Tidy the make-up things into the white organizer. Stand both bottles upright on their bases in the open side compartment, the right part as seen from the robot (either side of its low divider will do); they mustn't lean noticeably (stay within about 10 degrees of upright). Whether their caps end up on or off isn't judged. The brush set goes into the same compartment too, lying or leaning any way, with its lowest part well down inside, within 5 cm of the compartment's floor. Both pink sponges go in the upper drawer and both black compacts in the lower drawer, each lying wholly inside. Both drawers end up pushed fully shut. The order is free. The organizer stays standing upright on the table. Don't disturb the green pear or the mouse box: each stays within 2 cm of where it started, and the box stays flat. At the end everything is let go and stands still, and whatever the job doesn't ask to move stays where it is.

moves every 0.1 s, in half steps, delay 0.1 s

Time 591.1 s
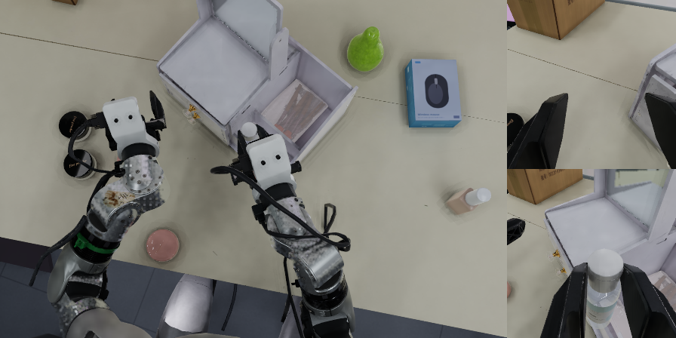C577 R500674308468532589594502533023e530684240 L453687326478535591597500523058e437683251

R490492501
R487490499
R485490500
R485490500
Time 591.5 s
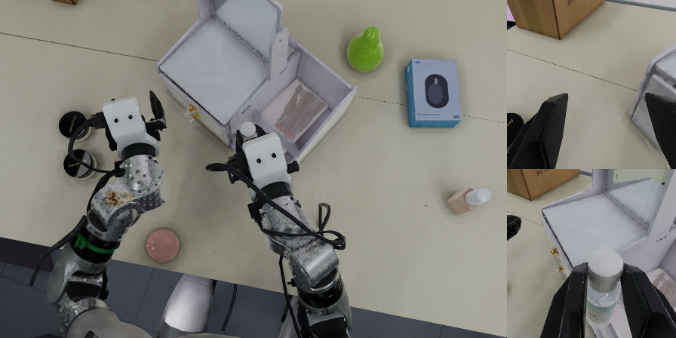C577 R499675308470534589595501532023e529684240 L453687326478535591597500523058e437683251

R489492499
R494494500
R496496499
R498496499
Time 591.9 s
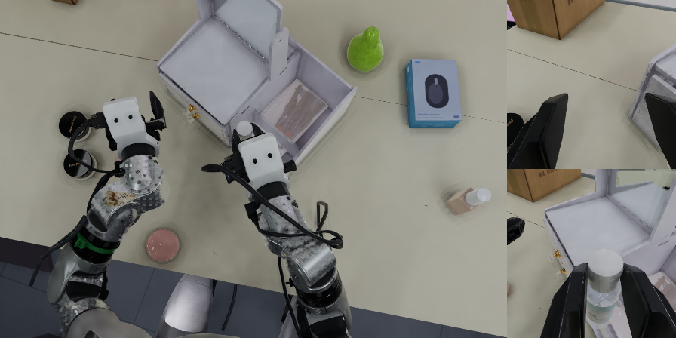C577 R498674308469533589594500533023e528683241 L453687326478535591597500523058e437683251

R498498501
hold
hold
hold
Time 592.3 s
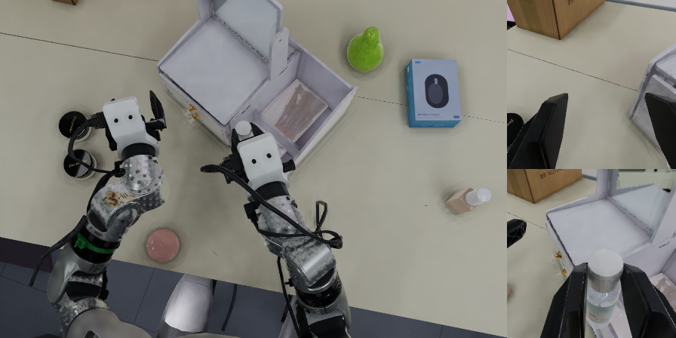C577 R498674308469532589594500533023e529683241 L453687326478535591597500523058e437683251

hold
R512506521
R523510545
R527536550
R527558542
R517572524
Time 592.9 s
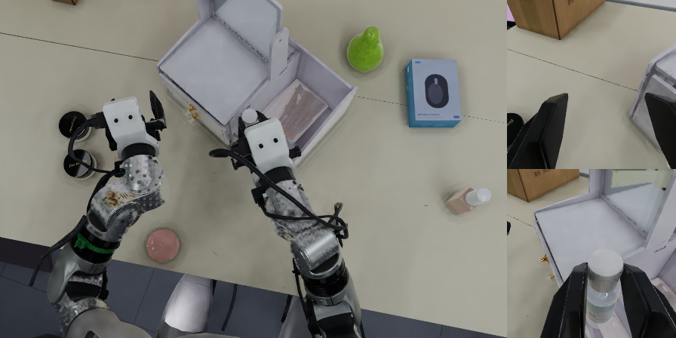C577 R501678315469533589594499534023e532682242 L453687326478535591597500523058e437683251

R503574510
R499560502
R501546502
R502532501
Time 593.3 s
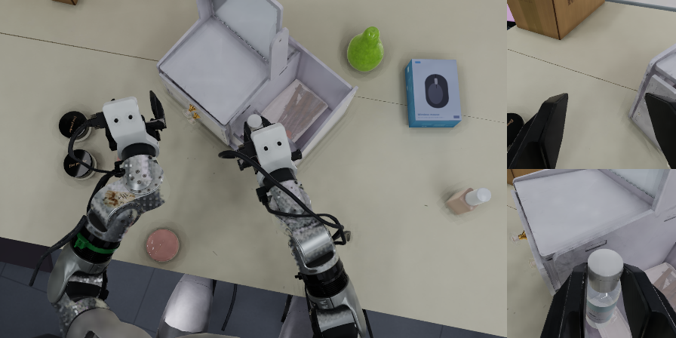C577 R502690316469533589594500533023e534686237 L453687326478535591597500523058e437683251

R502530501
R502518501
R502508501
R504504499
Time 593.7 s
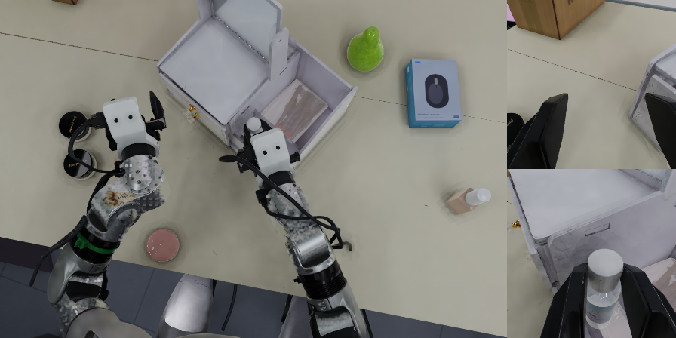C577 R502694317468532589594500533023e534687236 L453687326478535591597500523058e437683251

R504504499
R504504499
R504504499
R504504499
R504504499
R502504499
hold
R502504499
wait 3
R502502499498502501514
R502502499498502501512
R500502500498500501510
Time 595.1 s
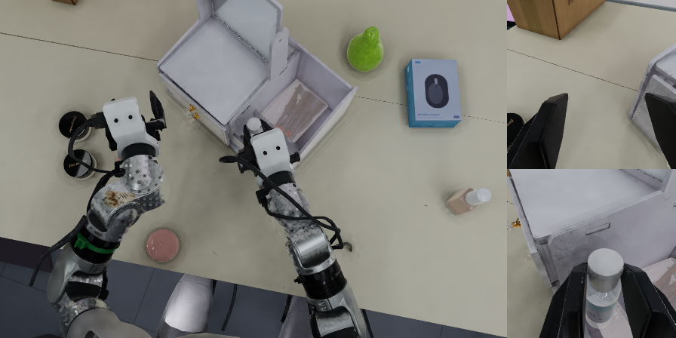C577 R502696316469533589594500533028e534687236 L453687326478535591597500523058e437683251

R497484505505500503500
R497484505505500503500
R497488503
R506478484
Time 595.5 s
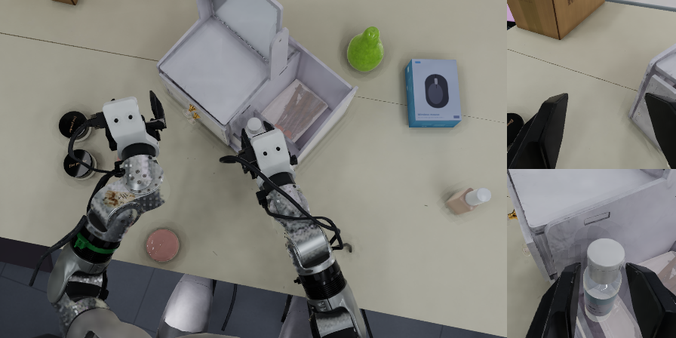C577 R502696316469534589594500533034e534687235 L453687326478535591597500523058e437683251

R513468465
R544452444506500498500
R569440436510500493500
R608454442521500486500
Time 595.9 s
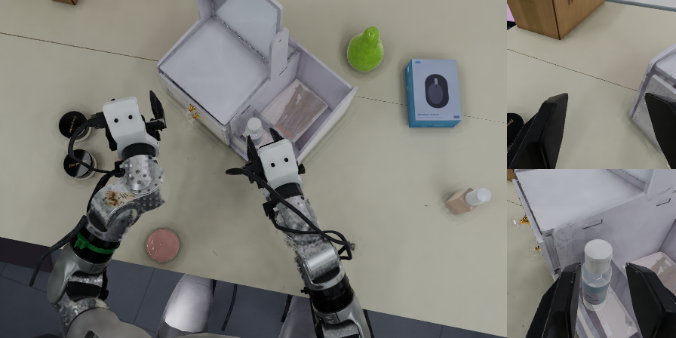C577 R507690310470531590595498532034e538688231 L453687326478535591597500523058e437683251

R632474452527498480500
R649486459529500479500
R652480465532502482500
R658478463526506488500
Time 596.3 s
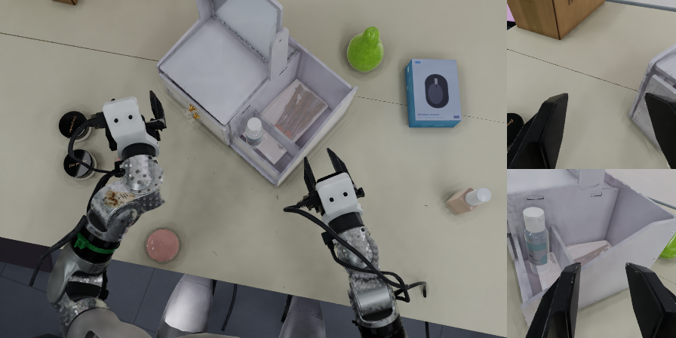C577 R530687301472523593593483532034e553688217 L453687326478535591597500523058e437683251

R666482461519510493500
R670484455506516500500
R671486451496520509500
R672488446487524518500
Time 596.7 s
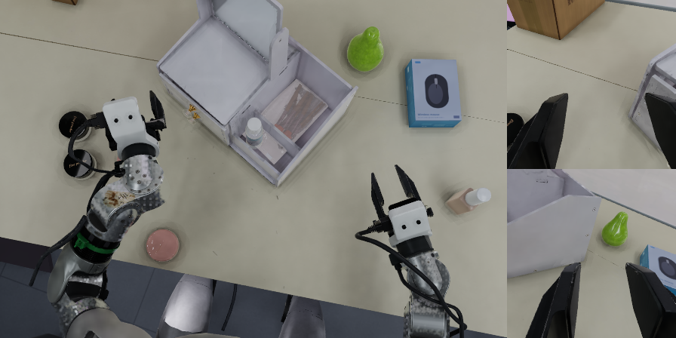C577 R557686293477518596594478526034e560683205 L453687326478535591597500523058e437683251

R669490443481526526500
R653494446477524528500
R635496449478524525500
R601496461483518520500
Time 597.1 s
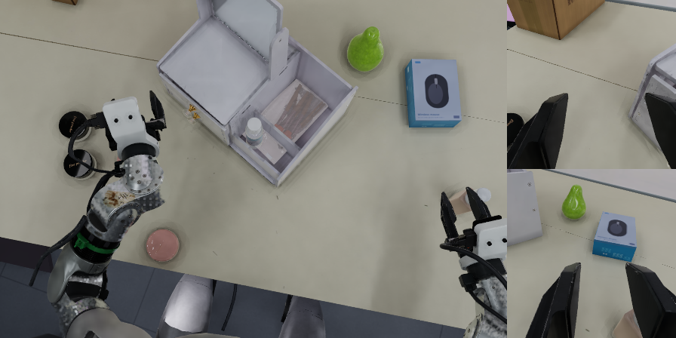C577 R582686285486527595598492516034e566676202 L453687326478535591597500523058e437683251

R576496468488514516500
R546496480495510510500
R527494486497508505500
R516492491
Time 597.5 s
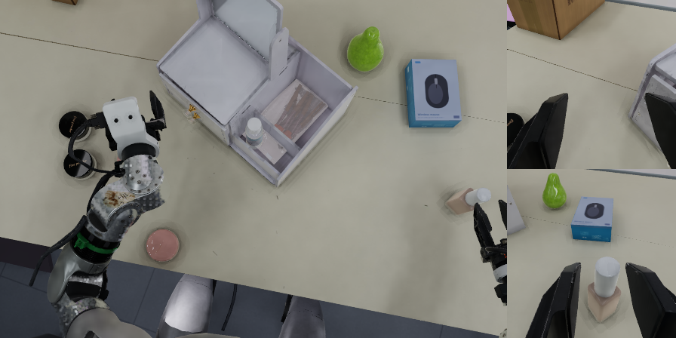C577 R593686281489532594599501511034e569672203 L453687326478535591597500523058e437683251

R514492492
R515492494
R515492494
R511494495
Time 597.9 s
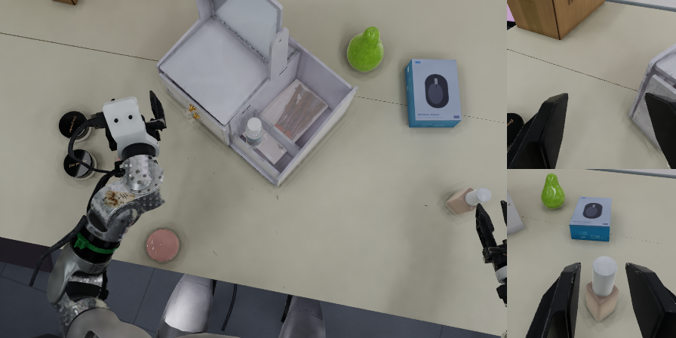C577 R593685281490532594599501510034e569672203 L453687326478535591597500523058e437683251

R507498496
R503500497
hold
hold
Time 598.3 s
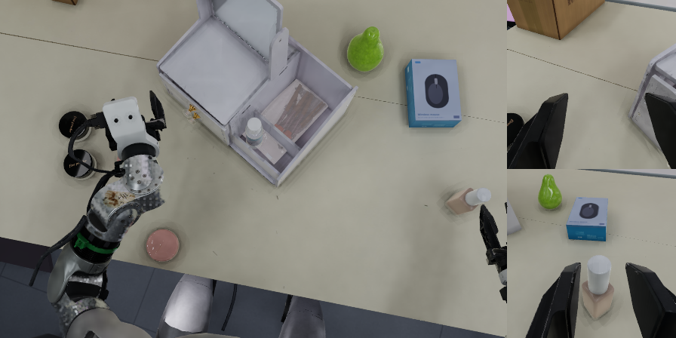C577 R594685280491533594600502509034e569672203 L453687326478535591597500523058e437683251

hold
hold
R497526518500498500512
R494554537502498499512
R491568542498498499506
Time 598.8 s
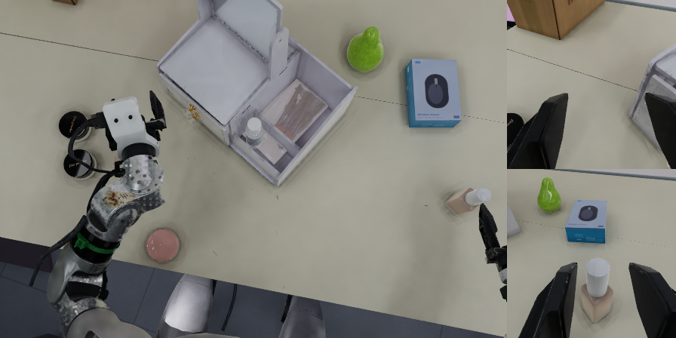C577 R595686282491530595600502508042e569672204 L453687326478535591597500523058e437683251

R489570534493498498500
R491544519493498498500
R492528509
R492516502
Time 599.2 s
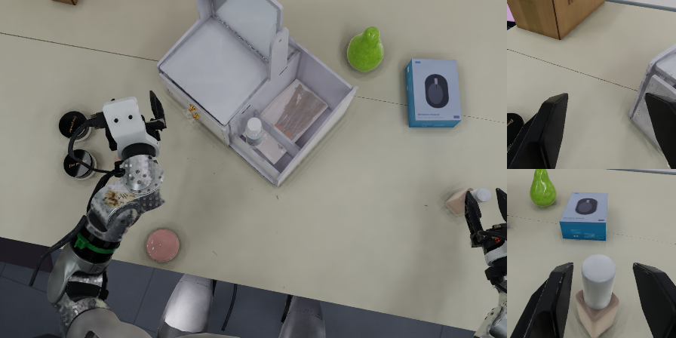C577 R594693287492531595600502508045e567675210 L453687326478535591597500523058e437683251

R490512503
R490510503
R489510505
R491508505
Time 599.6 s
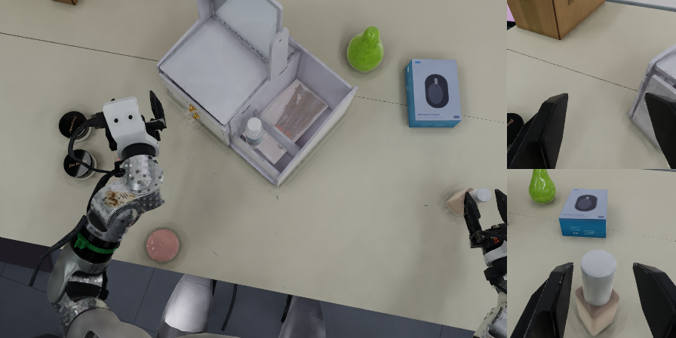C577 R594695287492532595600502508045e567675210 L453687326478535591597500523058e437683251

R494504502
hold
hold
hold
R500500500500500500460
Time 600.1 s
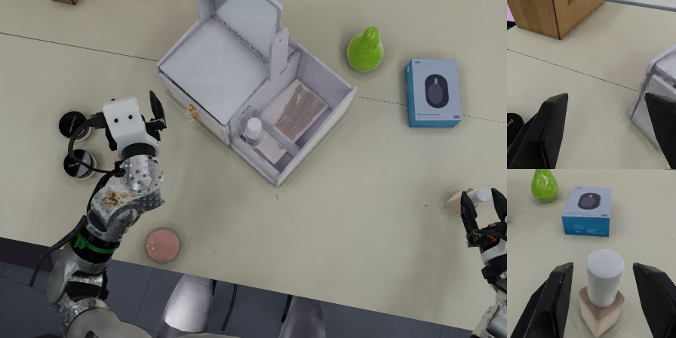C577 R593695287491532594600501509045e567676210 L453687326478535591597500523058e437683251

R500500500500500500460
R500500500500500500469
R500500500500500500478
R500500500500500500478
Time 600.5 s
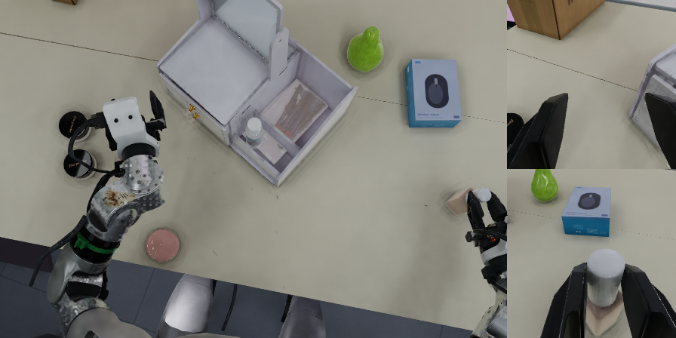C577 R593695287491532594600501509023e567675210 L453687326478535591597500523058e437683251

R500500500500500500478
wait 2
R485472500505492503490
R472444498510484505490
R433408498522466512490
R405382502534456517490
R373394507530458518490
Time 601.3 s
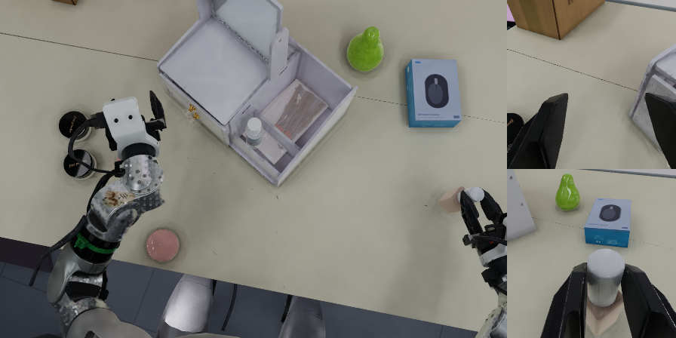C577 R585688287477527594597505522023e567675208 L453687326478535591597500523058e437683251

R358416512523466516490
R346438515516474512490
R342448516513478509490
R338464517506484507490
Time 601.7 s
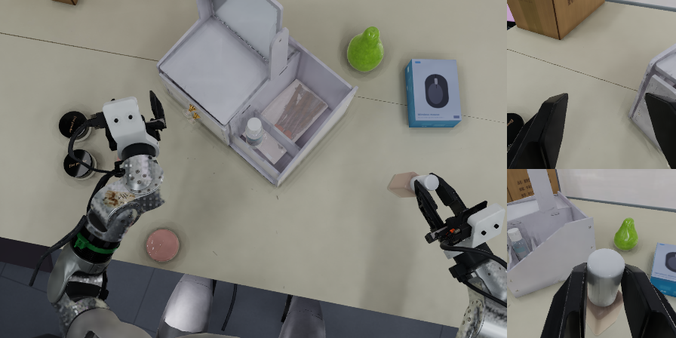C577 R561675290458513590590510541023e565678208 L453687326478535591597500523058e437683251

R335474520502488506490
R344480522498498499490
R354490521492508494490
R379500520487516489490
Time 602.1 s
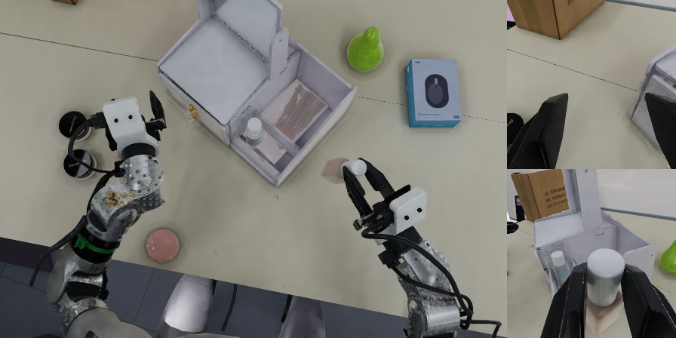C577 R534670294454511588589511545023e559683215 L453687326478535591597500523058e437683251

R397508517483520486490
R416514518483522484490
R421516516483524484490
R429518514482524482490
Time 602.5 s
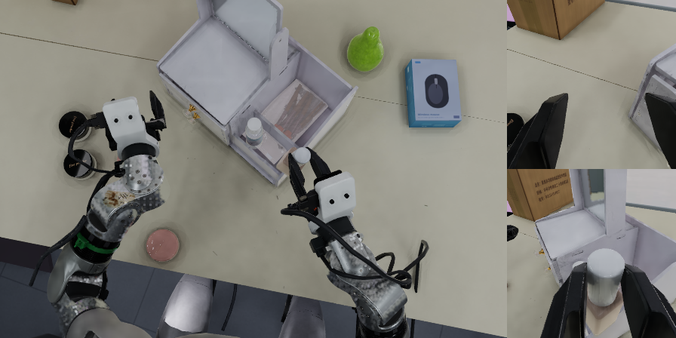C577 R517670298467520592594508532023e547686229 L453687326478535591597500523058e437683251

R437518514482524482490
R451516512487518485490
R461512509490512488490e461488524
R481506506495508491490e487490514
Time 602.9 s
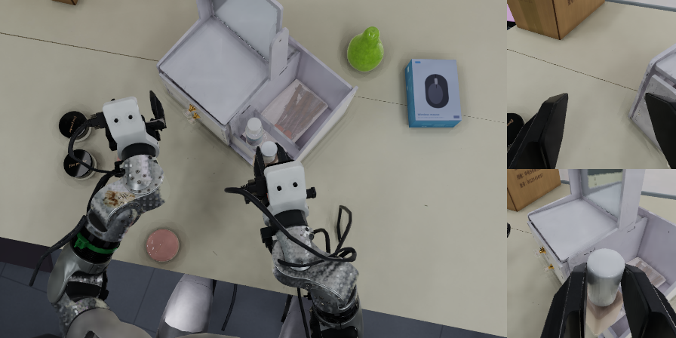C577 R507672301482530594598502518023e533686237 L453687326478535591597500523058e437683251

R482500501
R483498499
R485496498
R487496498
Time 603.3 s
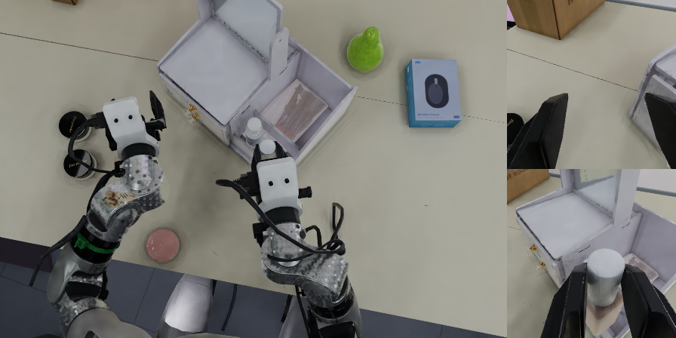C577 R507673301486533594599500514023e532685238 L453687326478535591597500523058e437683251

R487494498
R489496499
R494498500
R496498499
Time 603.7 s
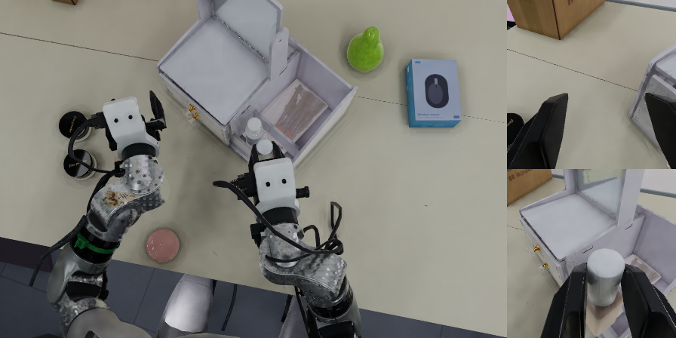C577 R506672301485532594599500516023e532685239 L453687326478535591597500523058e437683251

hold
hold
hold
hold
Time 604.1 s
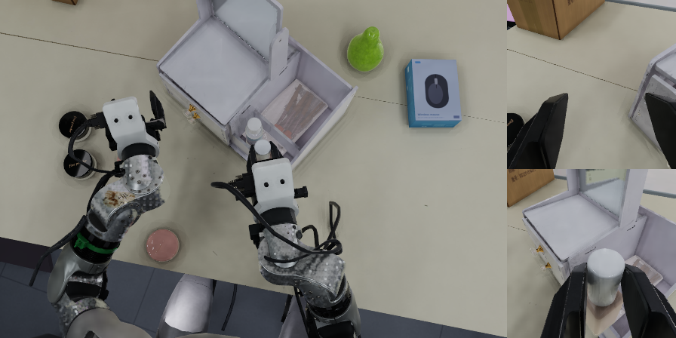C577 R505672301485532594599500516023e533685239 L453687326478535591597500523058e437683251

R517506522
R531510543
R537534548
R530554539
R514570521
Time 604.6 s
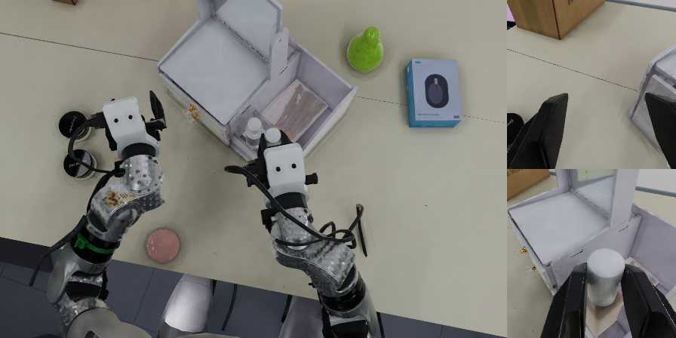C577 R510677307484533593599500517023e538684239 L453687326478535591597500523058e437683251

R505570511
R502556506
R501544504
R503530503
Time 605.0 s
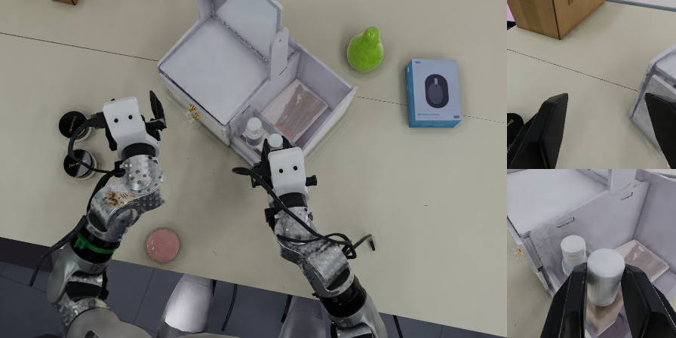C577 R510690308484534593599500517023e542687233 L453687326478535591597500523058e437683251

R503524503
R505512503
R505502503
R506500500
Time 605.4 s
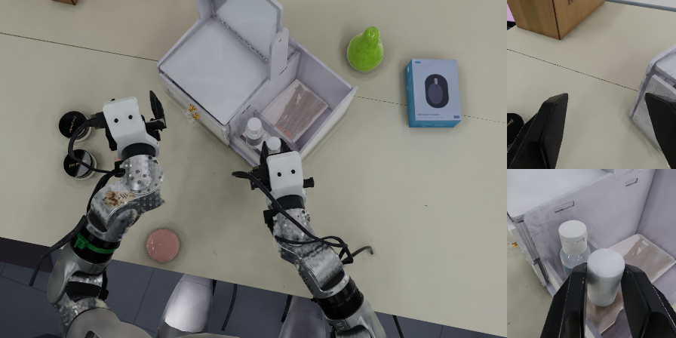C577 R510694309484533593599500517023e542688231 L453687326478535591597500523058e437683251

R506500500
R506500500
R506500500
R504500501
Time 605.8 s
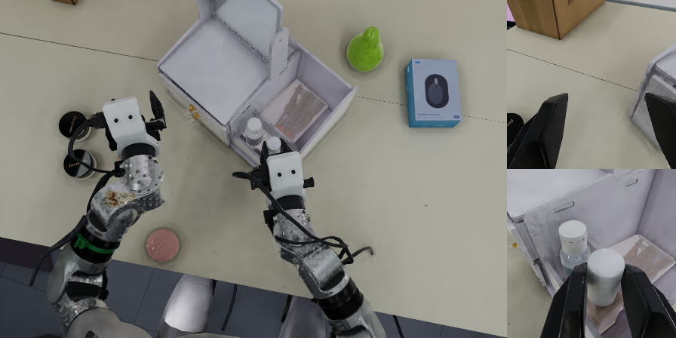C577 R510694309484532593599500517023e542688231 L453687326478535591597500523058e437683251

R504500501
hold
hold
hold
R502500499500502500514 L494508495485500506517
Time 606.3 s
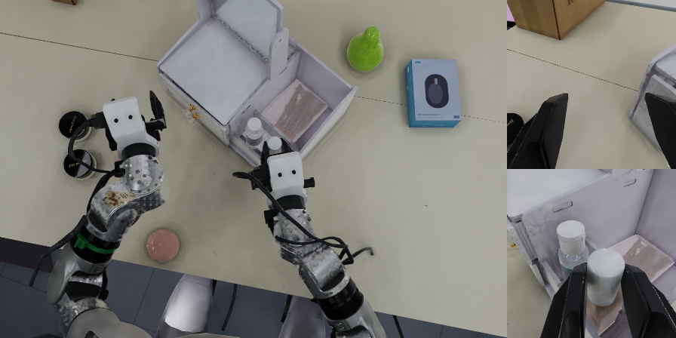C577 R510694309484532593599500517023e542688230 L453687326478535591597500523058e437683251

R502500499500502500513 L489516491472502510517
R504484478500500500510 L481532478452508514510
R506468457 L475542465440512515500
R514450419499492519500 L478552446436526508500
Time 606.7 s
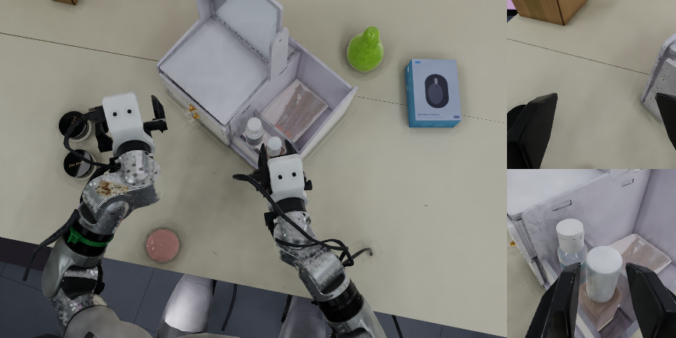C577 R511693307485532593599499516034e543689228 L450690323477549584597511520074e435679253

R522438396498486538500 L486558431435538498500
R532456380501476541500 L491552426448544486500
R535480377506470536500 L500546427458546477500
R541508397512472505500 L502530441472538477500
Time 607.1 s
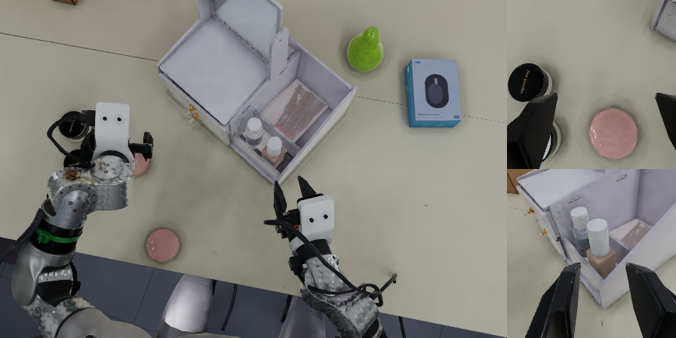C577 R517688288472532591596517524034e549690214 L447700312493576565599514494074e428673251

R536508421519474480500 L502516458484530480500
R530506452522482467500 L501506475492520488500
R524508468516488470500 L497502484496512493500e483480484
R513500488512496484500 L496498495499504496500e487480491
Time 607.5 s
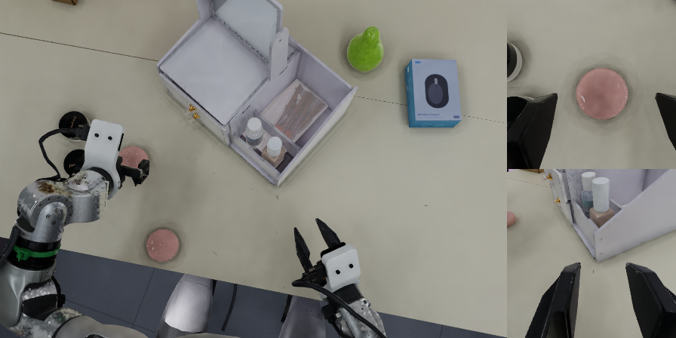C577 R523692274462530588592506538034e557682193 L447704304512583555597502476074e424671245

R507502494505498494500
R501504498
R501506498
R501506498
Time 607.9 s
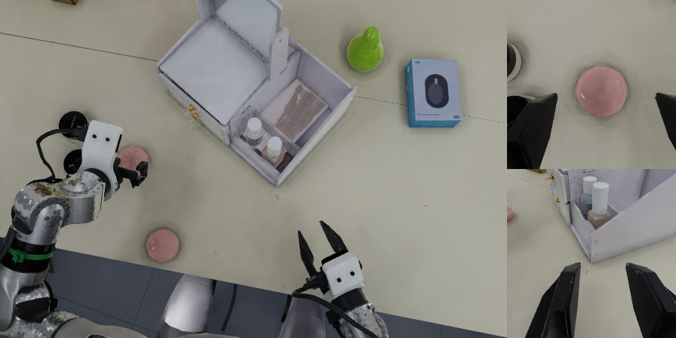C577 R524691273462527588592500540034e557681190 L447703303514582555597501475074e423669244

R501506498
R501504498
hold
hold
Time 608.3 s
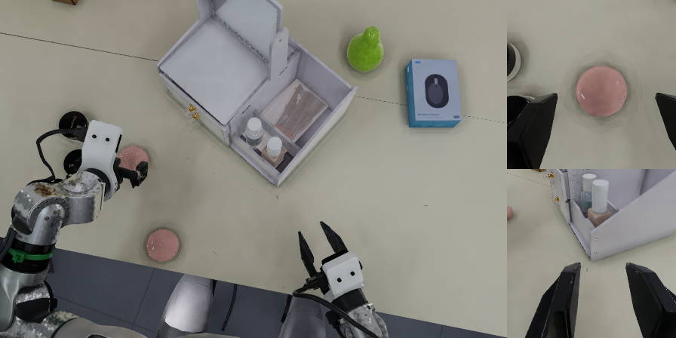C577 R524692273462528588592500539034e557681190 L447704303514582555597500475074e423670244

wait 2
L500520506
L502540514
L501558516
L503560516
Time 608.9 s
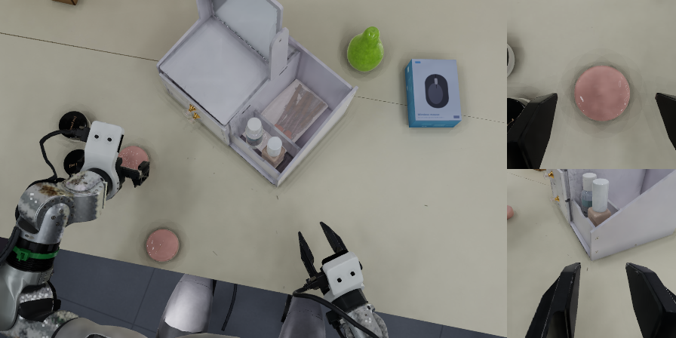C577 R524692273462528588592501539034e557681190 L447708304515583554597499475074e424671244

L501550512
L503540510
L502522506
L503508503
